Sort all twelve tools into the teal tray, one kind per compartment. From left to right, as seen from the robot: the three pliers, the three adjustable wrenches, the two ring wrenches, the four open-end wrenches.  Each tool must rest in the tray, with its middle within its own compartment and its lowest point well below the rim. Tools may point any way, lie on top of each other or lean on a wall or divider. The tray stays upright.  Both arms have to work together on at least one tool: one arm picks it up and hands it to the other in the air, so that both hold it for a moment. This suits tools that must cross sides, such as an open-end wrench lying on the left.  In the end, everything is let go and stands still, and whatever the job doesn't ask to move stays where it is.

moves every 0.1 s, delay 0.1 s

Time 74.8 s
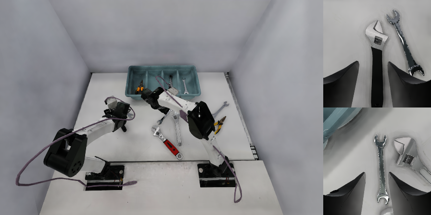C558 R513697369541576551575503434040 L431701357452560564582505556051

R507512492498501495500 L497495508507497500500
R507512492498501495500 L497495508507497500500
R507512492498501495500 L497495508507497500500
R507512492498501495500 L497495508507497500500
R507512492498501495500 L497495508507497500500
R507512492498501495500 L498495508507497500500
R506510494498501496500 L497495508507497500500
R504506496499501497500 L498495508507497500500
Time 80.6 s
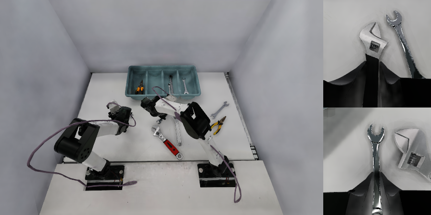C558 R513712366546573551575499434011 L430710361449552568580500560023

R500496500 L503500497496503499490
R500496500 L503500497496503499490
R500497501 L503500497496503499490
R500497501 L503500497495503499490
R500497501 L503500497495503499490
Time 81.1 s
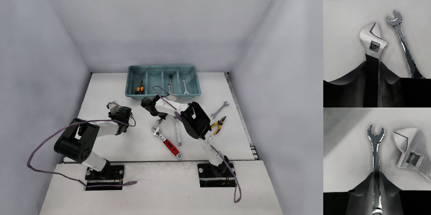C558 R513711366545574549575498434011 L430710360449553568580500560023

R500497502 L503500497496503499490
R500497502 L503500498497503499490
R499497502 L503500498497503499490
R500497502 L503500498497503499490
R499497502 L503500499497503499490
R500497502 L503500498497503499490
R500497502 L503500499497503499490
R500497502 L503500499497503499490
R499497502 L502500498497503499490
R500497502 L503500499497503499490
R499483502 L503487500498503498490
R498470503501500502490 L504473502499503498490
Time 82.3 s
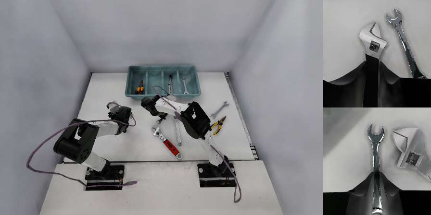C558 R513711366545575548575497434011 L430710360449554568581501559023

R497448504502498502490 L507452508501504498490
R497432506504496502490 L511432518505504497490
R500417505504491501490 L519425529507508498490
R502430503504491501490 L516445522505507499490
R505422502504487500490 L520454522502511501490
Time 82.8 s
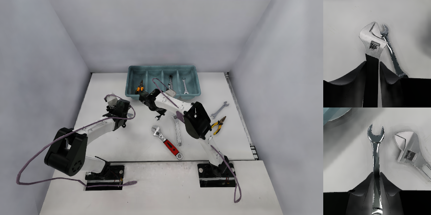C558 R511696367542576550577500436011 L434691365454552572583496556023

R513434512504484499490 L522463521501512502490
R518441523504482499490 L526457529502514501490
R522449530504481500490 L528455534505514500490
R523461538505481501490 L530461535504515500490
R520473541506481500490 L531466535503515501490
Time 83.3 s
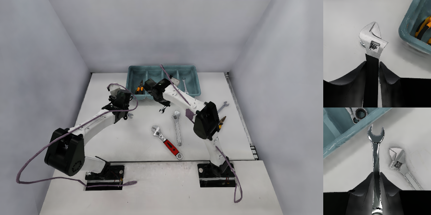C558 R517682373536576554585498447011 L440681372461552576588497547023

R517481541506481500490 L533468536503515501490
R515482544507480501490 L535470539505514500490
R514479546508480502490 L537472540505514500490
R514474546509481503490 L537474540506513500490
R514471548511481504490 L538476542506513499490
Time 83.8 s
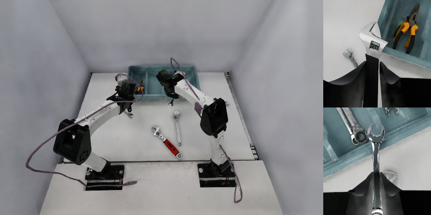C558 R528683387526578556593495464011 L452676385472552581594500533023

R514471548511481503490 L539477543507512499490
R513472547511481503490 L538477544508512498490
R513473548511481502490 L539477545508512498490
R512474551511480502490 L540476545509512498490
R510475553511480502490 L540473546510511497490
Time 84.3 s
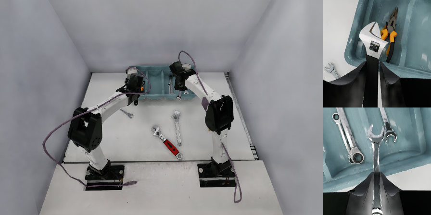C558 R538682400515579560598497479011 L463677397480553583597501522023

R510479556511480502490 L541473546510511497490
R511482555511480501490 L541472546510512497490
R511482553511481501490 L540473544510512497490
R510488550511482501490 L540474543509512497490
R508494548511483501490 L540475542508512498490
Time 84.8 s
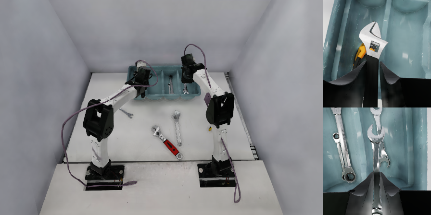C558 R546682415504578562600499494011 L474676410488550586599500514023

R506500545510484501490 L540475541508512498490
R501510538509487501490 L540479540507512498490
R497516532510490501490 L538483538506512499490
R493517526510492501490 L537486537506512499490
R491518523511493501490 L530499531504511499490
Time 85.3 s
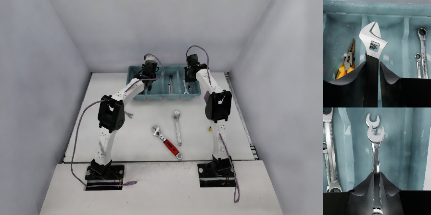C558 R551694423497580560600500506011 L487677427498548588600499503023

R492520523510495501490 L524510524503509499490
R493519521510496501490 L519515519502508499490
R494513521510496501490 L515519517502506498490
R495508520511497501490 L512518516502505497490
R495502520511497501490 L509514516503504496490
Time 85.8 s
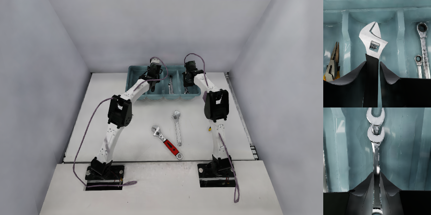C558 R550706424495580559600500508011 L492693431501554584600502498023

R495503519511497501490 L508512518505504495490
R496505519511497501490 L507512521506503495490
R496503517510497501490 L508499521508503494490
R497501514508497500490 L508496520508502494490
R497499511506497500490 L508492519509502494490
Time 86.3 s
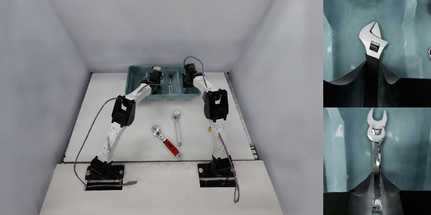C558 R550709427494577563600501508011 L493708430501560580600504496023

R498499510506497500517 L507492519510502494490
R498499510506497500517 L507499518510502494490
R498484508506497500516 L506498516509502494490
R498469507507498500500 L506498514507502495490
R498454505507498500500 L505498512506503495517
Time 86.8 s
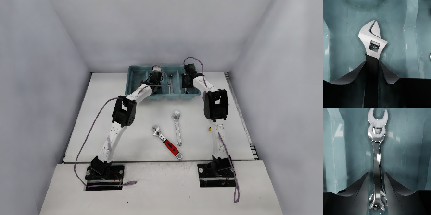C558 R550709426494578562600501508027 L493708432501556583600502497023

R498439505509498500500 L505498511505503496517
R497423507511498500500 L505498511505503496516
R497427509512498501500 L503500509504503497500
R496434510513497501500 L503501507503503497500
R498433503512498501500 L502499507502503497500
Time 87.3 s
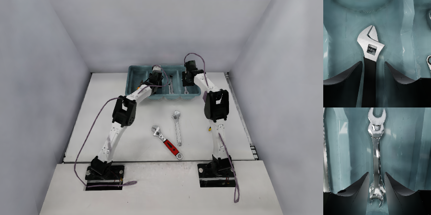C558 R550701425494579561600501508027 L494707434503553585600501496039

R501431497511500501500 L502498506502502498500
R503422493511501501500 L501497505501502498500
R502427497512501501500 L501497505501502498500
R501437503513500501500 L501497506501502498500
R507446494512504501540 L501497505501502498500
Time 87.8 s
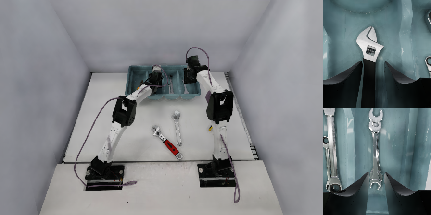C558 R551690421494579561600501508027 L494707434503553585600500496039

R514453483510507500540 L501497506502502498500
R519453474509510500540 L501496506502502498500
R522452472511512501524 L501496506502502498500
R525457472512513501518 L501496506502502498500
R526467472511514501508 L501496506502502498500
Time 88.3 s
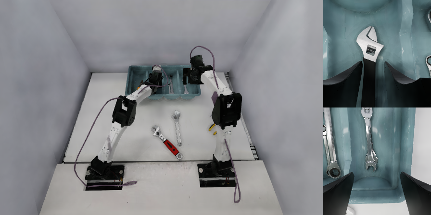C558 R557683408500580560600500500088 L494707434503553584600500496039

R526472474511515500500 L501496506502502498500
R525473476512515500500 L501496506502502498500
R525474475512515500500 L501496506502502498500
R525474474512515500500 L500496505
R527475475512515500500 L501496504
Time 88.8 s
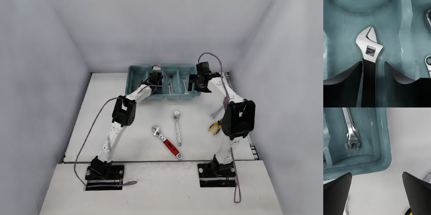C558 R566682392511581557599498485088 L494707434505553584600499495039

R526479475512515500500 L502496504
R527484474511515500500 L501497503
R526488473511515500500 L501497503
R526489474511515500500 L501497503
R526491474511515499500 L501497503
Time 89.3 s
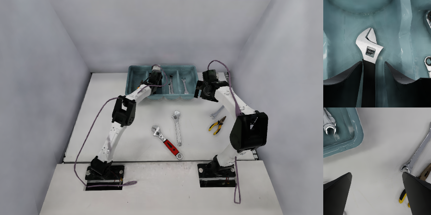C558 R575683376520581555595497469088 L494707434505553585600499495039

R526493475511515499500 L501497503
R525496475511515499500 L501497503
R526498474511515499500 L501497503
R526499474511515498500 L501497503
R526499475511514498500 L501497503
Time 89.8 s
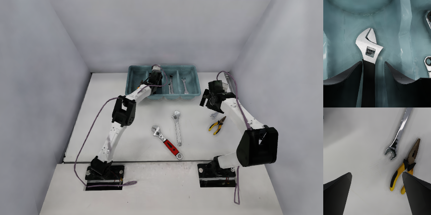C558 R582686363528581551590497456088 L494707434505553585600498495039

R526500476510514498500 L500498503
R526502475510515498500 L500497502
R526503476509514497500 L500497502
R519500486509511497500 L500498501
R515504493509510497500 L500498501
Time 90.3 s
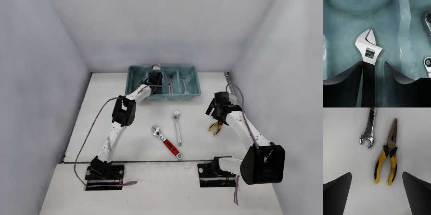C558 R591691347537580547581497441088 L495707435506552585600498494039

R512508498509509497500
R512512497508509497500
R512509499508509497500
R511503504510508497500
R510497507511506497500
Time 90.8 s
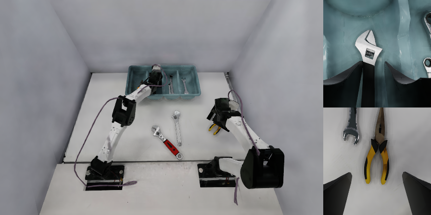C558 R593697343541581542576495435088 L495707435506552585600498494039

R508498508510505497500
R507498510510505497500
R507500510509505497500
R506502509508504496500
R506504508507504496500
